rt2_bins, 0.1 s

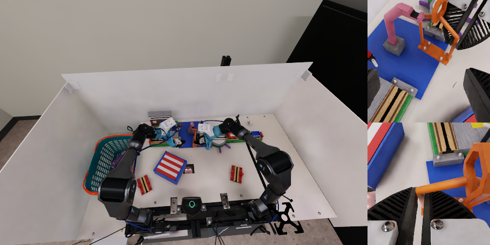R 363 -19 128, 12 66 -74, 99 -15 3, 6. L 375 85 185, 31 -68 -66, -91 -42 0, 89. Camera -68 77 866, 62 -3 -79, -7 -100 -1

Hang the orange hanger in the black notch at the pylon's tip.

0 129 130 127 129 129 128 255 128 128 128 128 128 128 10
